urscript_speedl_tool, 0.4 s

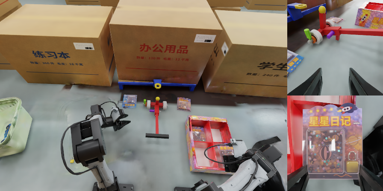R 439 732 171, 21 93 28, 98 -21 -5, 80. L -93 768 425, 86 35 37, 40 0 -92, 44. Camera 863, 1 79 62, 100 -1 0

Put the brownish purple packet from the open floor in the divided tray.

speedl(in_tool([-0.009, -0.017, 0.014, 0.03, -0.02, 0.04]), a=5) # right
rq_move(153) # right
speedl(in_tool([0.000, 0.000, 0.000, 0.00, 0.00, 0.00]), a=5) # left
rq_move(139) # left
